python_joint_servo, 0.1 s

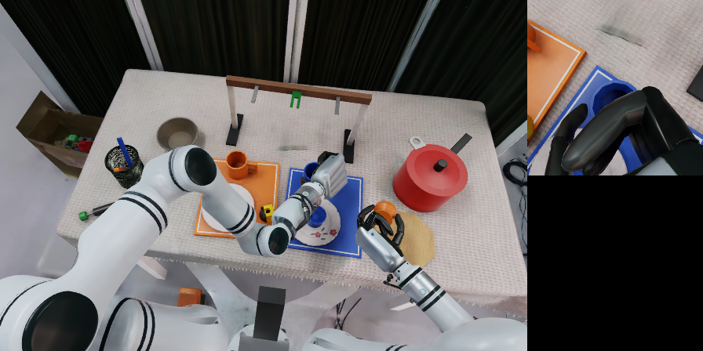R joints 23 -85 -16 -85 -106 81 -117, 330 -232 117, 82 -32 -47, 30 95 -12, 48, tips -25 95 122, -41 134 137, -37 79 86, -44 88 62, -63 86 55. L joints -94 -116 -11 -77 12 67 105, 432 -71 69, 40 30 -87, 56 -83 -2, 67, tips 8 84 128, 25 139 144, 24 83 82, 40 84 70, 57 81 61. Camera 5 1 834, 47 7 -88, 15 -99 0
right.servo_j([0.396, -1.488, -0.279, -1.483, -1.843, 1.406, -2.037])
right.gripper.move(0.048)
right.move_thumb(-0.025, 0.095, 0.122)
right.move_index(-0.041, 0.134, 0.137)
right.move_middle(-0.037, 0.079, 0.086)
right.move_ring(-0.044, 0.088, 0.062)
right.move_little(-0.063, 0.086, 0.055)
left.servo_j([-1.638, -2.026, -0.195, -1.340, 0.206, 1.163, 1.825])
left.gripper.move(0.067)
left.move_thumb(0.008, 0.084, 0.128)
left.move_index(0.025, 0.139, 0.144)
left.move_middle(0.024, 0.083, 0.082)
left.move_ring(0.040, 0.084, 0.070)
left.move_little(0.057, 0.081, 0.061)

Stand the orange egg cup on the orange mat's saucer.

right.servo_j([0.433, -1.521, -0.248, -1.508, -1.822, 1.336, -2.221])
right.gripper.move(0.000)
left.servo_j([-1.650, -2.016, -0.187, -1.349, 0.196, 1.167, 1.819])
left.gripper.move(0.074)
left.move_thumb(0.008, 0.085, 0.127)
